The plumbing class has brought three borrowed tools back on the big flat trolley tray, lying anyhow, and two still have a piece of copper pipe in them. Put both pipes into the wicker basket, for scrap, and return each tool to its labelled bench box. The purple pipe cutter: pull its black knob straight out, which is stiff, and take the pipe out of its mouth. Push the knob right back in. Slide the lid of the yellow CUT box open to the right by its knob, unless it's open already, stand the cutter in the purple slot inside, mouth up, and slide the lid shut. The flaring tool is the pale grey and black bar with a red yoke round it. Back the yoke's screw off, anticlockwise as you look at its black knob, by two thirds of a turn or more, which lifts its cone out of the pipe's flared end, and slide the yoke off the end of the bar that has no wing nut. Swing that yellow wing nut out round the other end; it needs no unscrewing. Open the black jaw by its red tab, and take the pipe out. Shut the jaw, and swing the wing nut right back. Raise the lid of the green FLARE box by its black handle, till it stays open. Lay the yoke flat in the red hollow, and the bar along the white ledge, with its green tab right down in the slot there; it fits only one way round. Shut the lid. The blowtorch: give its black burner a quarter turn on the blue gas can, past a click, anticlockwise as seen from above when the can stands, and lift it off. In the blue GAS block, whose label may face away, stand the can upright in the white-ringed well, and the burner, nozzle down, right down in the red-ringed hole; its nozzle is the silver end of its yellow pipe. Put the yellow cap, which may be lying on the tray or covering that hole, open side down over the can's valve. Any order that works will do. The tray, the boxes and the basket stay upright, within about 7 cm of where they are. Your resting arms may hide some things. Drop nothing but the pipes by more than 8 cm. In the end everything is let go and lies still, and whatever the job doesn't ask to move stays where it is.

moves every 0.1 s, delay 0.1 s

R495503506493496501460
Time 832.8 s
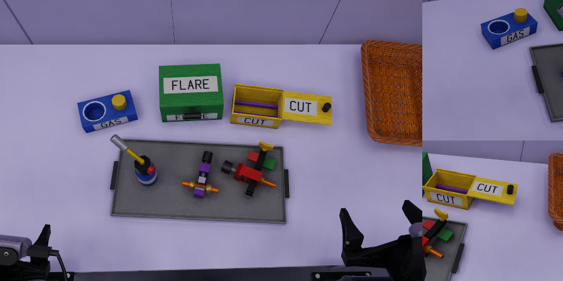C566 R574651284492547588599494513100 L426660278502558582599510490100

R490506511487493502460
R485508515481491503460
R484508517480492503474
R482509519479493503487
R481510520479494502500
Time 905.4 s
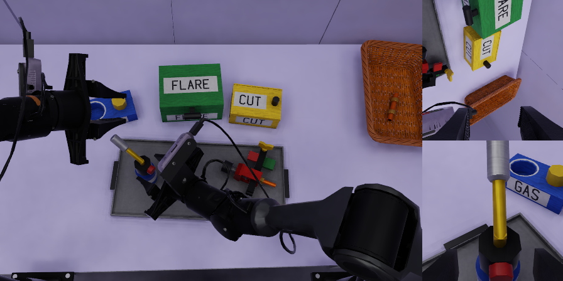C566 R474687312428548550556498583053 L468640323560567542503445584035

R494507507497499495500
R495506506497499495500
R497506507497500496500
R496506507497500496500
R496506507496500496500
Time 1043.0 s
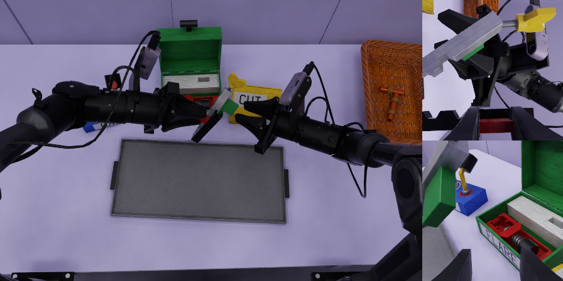C566 R523679342415530544550517585034 L502657329594534508534406502022

R495494501501499504500
R496494501502499503500
R497495501502499502500
R498495501
R498495501
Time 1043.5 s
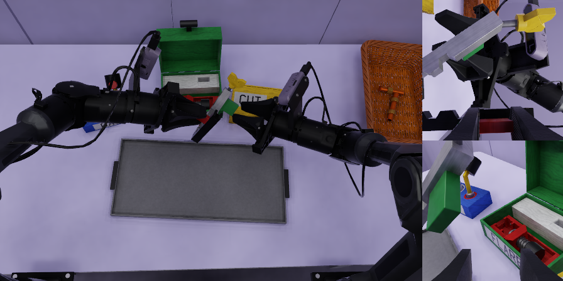C566 R522679342414528543549518585034 L502657329594534508534406502022

R498496502
R499497501
hold
hold
hold
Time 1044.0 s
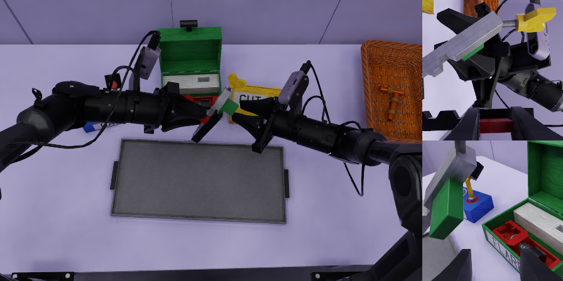C566 R521678342413526543548518586034 L502657329594534508534406502022

hold
R500500500500500500465
R500500500500500500465
R500500500500500500481
hold
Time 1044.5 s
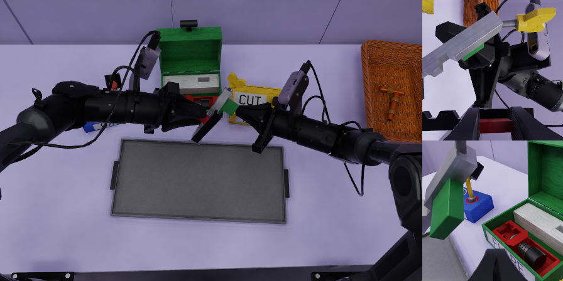C566 R521678342413526543548518586000 L502657329594534508534406502022

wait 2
R491494505
R482488510500502500500
R486474498
R496463485499503499500
R500465476
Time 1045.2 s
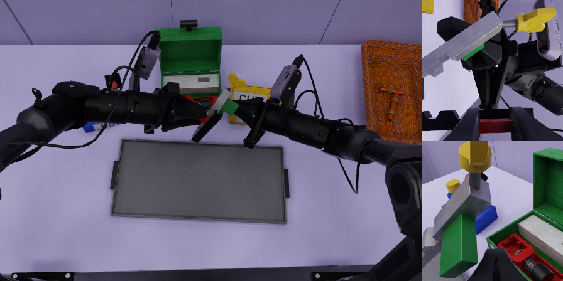C566 R517672343414525543548517586000 L502657329594534509534406502022

R498474470
R494483467
R493486467498499498500
R494491471498499498500
R495495476498499498500
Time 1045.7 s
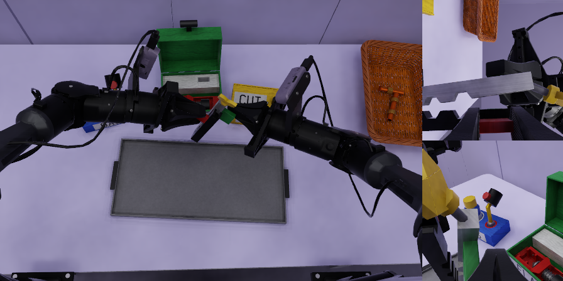C566 R515660333414524545550517585000 L502657329594534509534406502022

R497500484
R497501488
R497502491 L499501502
R497502492 L499501503
R499504499 L499501503
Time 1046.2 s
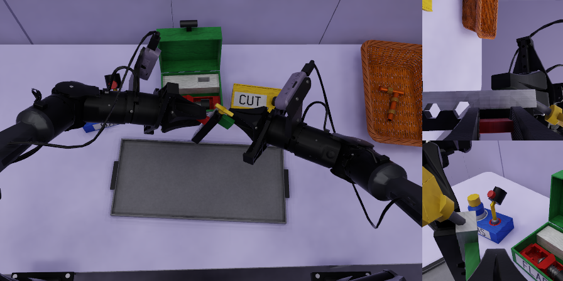C566 R515659330415526546551517584000 L502657329594534507534406502022

R501507505 L499500503
R514511498 L500500502
R526514489 L500499501
R523512488 L500498499
R516493488 L501498498
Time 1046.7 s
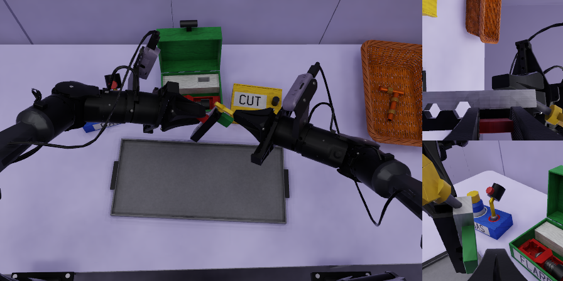C566 R519662330414525545550518585000 L502658330593535509535406502022

R511472490 L501498498
R511458490 L501498498
R512454492 L501498498
R502468499 L501498498
R493482504
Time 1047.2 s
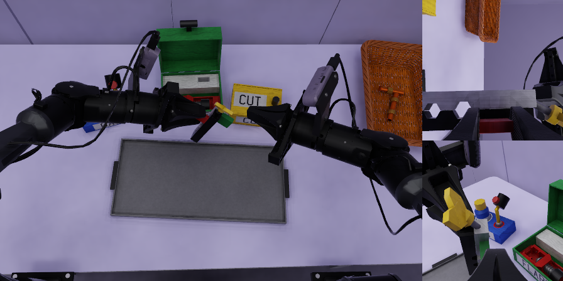C566 R523649327414525544548517586000 L502657329593535509535406502022

R491493506
R491497507499502498500
R492500509499502497500
R493501510499503498500
R495502510499503498500
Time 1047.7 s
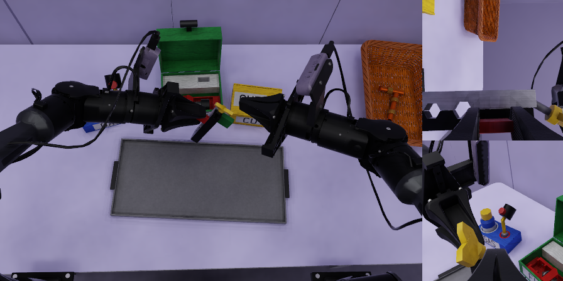C566 R519644328413525542547517587000 L502657329593535509535406502022

R496502509499503498500
R496500509499503499500
R496500509498503499500
R498500509498503499500
R500501508499503499500
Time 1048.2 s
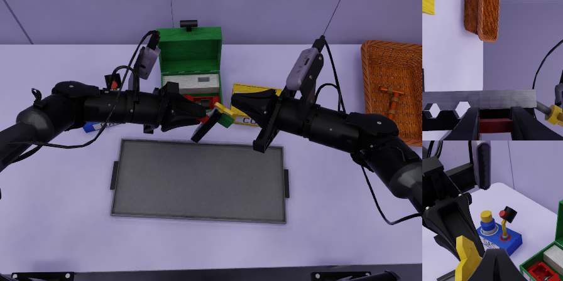C566 R516643329413525542547517587000 L502657329593535509535406502022

R502503506499503499500
R503504505499503499500
R503504505499503499500
R503504505499503499500
R502503504
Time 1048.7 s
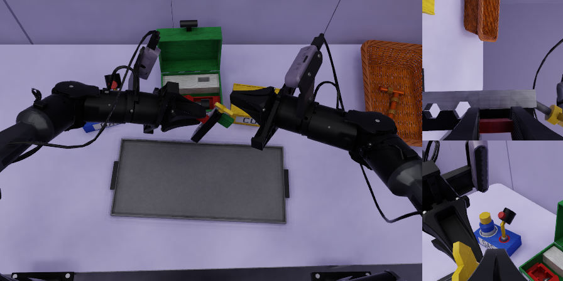C566 R515643330413526543547517586000 L502657329593535509535406502022

R502502502
hold
hold
hold
R493500490
R485499480
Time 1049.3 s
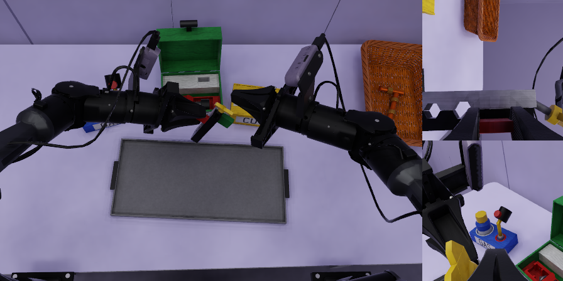C566 R515643331414526544549517585000 L502657329593535509535406502022

R484500477
R487500478
R490503482
R489506482
R490509484
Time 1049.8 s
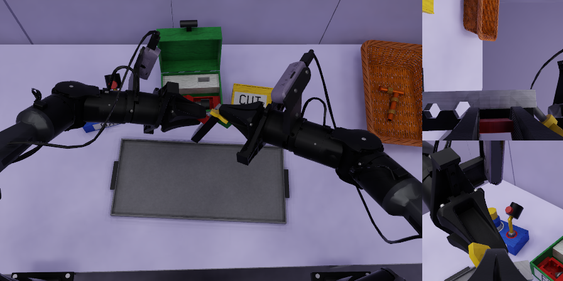C566 R510645324415527545550519584000 L502657329594534508534406502022

R492511487
R495508491
R497508494
R498509497
R498509497
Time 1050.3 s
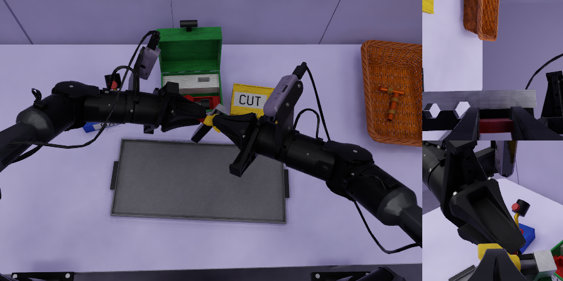C566 R508648321415526545550518584000 L502657329594534508534406502022

R499509498
R499507497
R500506498
R501505498
R500500497
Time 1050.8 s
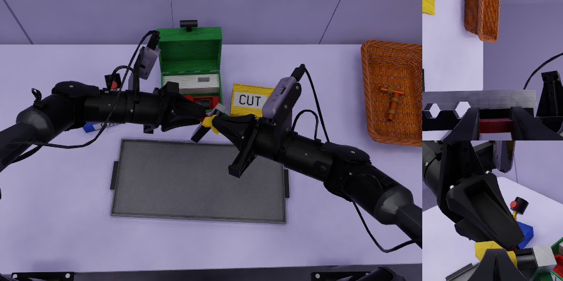C566 R508650321415526545550518585000 L502657329593535509535406502022

R501496496
R500496496
R500496497
R500496498
R501496498
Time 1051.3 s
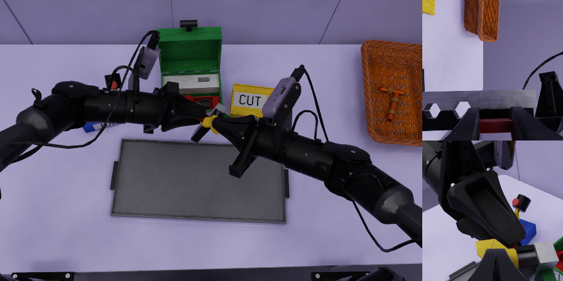C566 R508650321415527544550520584000 L502657329593535509535406502022

R501496498
R500496498
R500496498
R500496499
R500496500
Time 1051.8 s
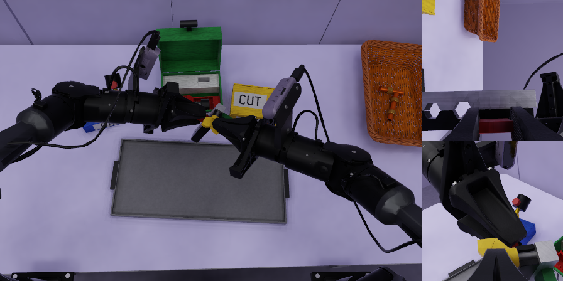C566 R508650320415527544550518585000 L502657329593535509535406502022

R499497500
R499498499
hold
hold
hold
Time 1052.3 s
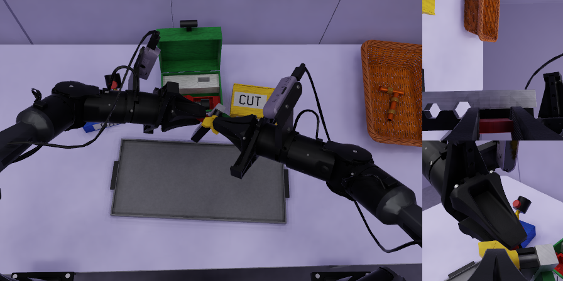C566 R508649320414527544549517585000 L502657329593535509535406502022

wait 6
R508500497
R515499494
R523500490
R526502488
R533502488498505499500
R539501489498510499500
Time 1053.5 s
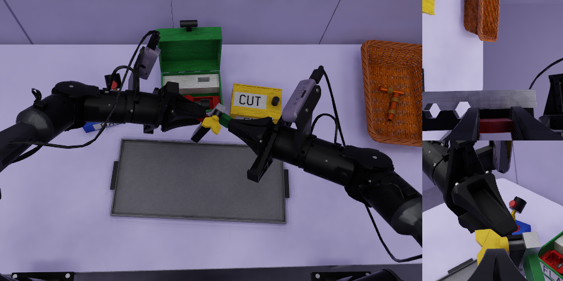C566 R516647318414525545550517585000 L502657329593535509535406502022

R532502492498510499500
R533502498498513499500 L500505509501499506490
R537501502498515499500 L501510517503497511490
R536501504498515499500 L500513520503496513490
R523504503498510499500 L500521526504495518490
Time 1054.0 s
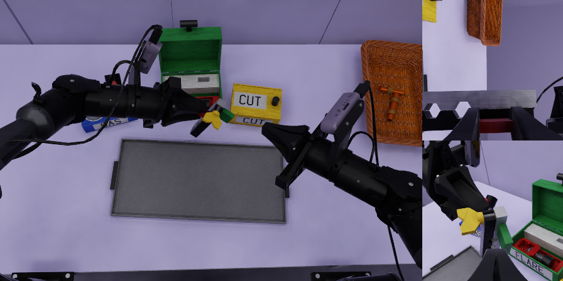C566 R531645316424525559564517575000 L502657332592539511539408500022

R510505500498504499500 L501524531505494521490
R504506500 L501526537506493523490
R502505500 L500526540506493524490
R502505500 L499525542507493524490
R502505500 L499524543508492524490
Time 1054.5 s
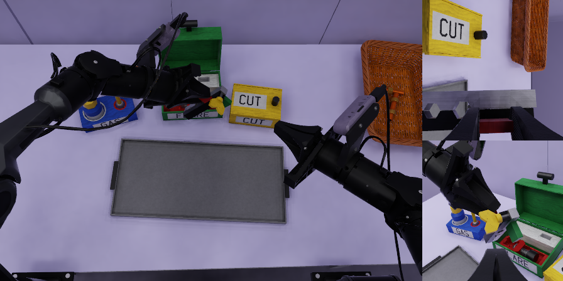C566 R534645317427526563568517572000 L503664345577560519562422497022

R501504500 L498523543508492524490
R501503500 L498522544509492524490
L498520543510492524490
L498519542510492523490
L499519538510493523490
